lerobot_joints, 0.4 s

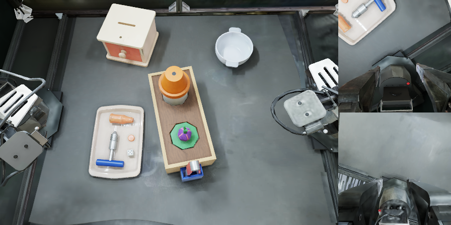R joints 20 -31 29 1 89 0, -73 -280 223, -2 3 -100, 93 36 0, 39. L joints -37 -30 28 0 91 -2, -115 316 221, -1 0 -100, -81 59 0, 57. Camera -249 1 696, 37 4 -93, 2 -100 -4
{"right_j1.pos": 19.9, "right_j2.pos": -30.5, "right_j3.pos": 28.6, "right_j4.pos": 0.7, "right_j5.pos": 89.3, "right_j6.pos": -0.2, "right_grip.pos": 67, "left_j1.pos": -37.4, "left_j2.pos": -29.8, "left_j3.pos": 28.1, "left_j4.pos": -0.3, "left_j5.pos": 91.2, "left_j6.pos": -2.3, "left_grip.pos": 98}

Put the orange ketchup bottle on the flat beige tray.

{"done": true}
